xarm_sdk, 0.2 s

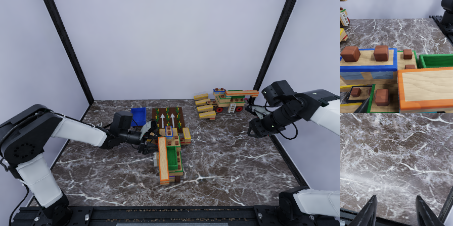R 240 -327 198, 39 11 -91, 28 -96 0, 43. L 259 54 117, 4 -94 -35, -100 -5 0, 63. Camera -179 3 660, 76 1 -65, 0 -100 -1
right.set_servo_cartesian([239.6, -327.3, 198.2, 179.9, -24.0, 16.1])
right.set_gripper_position(388)
left.set_servo_cartesian([259.3, 54.5, 116.6, 179.9, -69.7, -87.1])
left.set_gripper_position(568)

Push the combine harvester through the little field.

right.set_servo_cartesian([239.6, -327.3, 198.3, 179.8, -24.1, 16.2])
right.set_gripper_position(390)
left.set_servo_cartesian([290.6, 59.4, 110.6, 177.5, -68.6, -85.5])
left.set_gripper_position(195)
